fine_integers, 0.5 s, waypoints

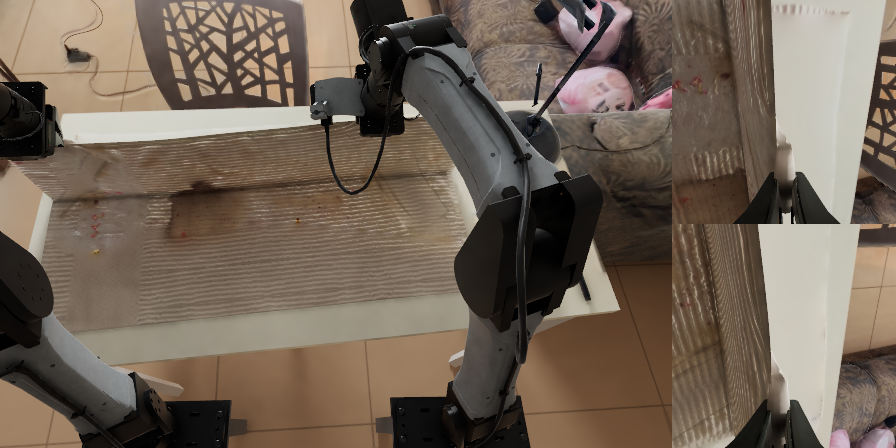R 458 -93 182, 39 5 -92, 92 7 39, 9. L 401 392 185, 32 5 -95, 94 7 32, 9. Camera 3 -2 728, 43 -5 -90, -2 -100 5
45845,-9283,18217,19295,20939,4481,875,40054,39204,18548,19773,21370,3803,891

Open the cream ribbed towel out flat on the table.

53186,-9352,15754,18618,20292,5243,0,48406,39366,16086,18857,20754,4666,0
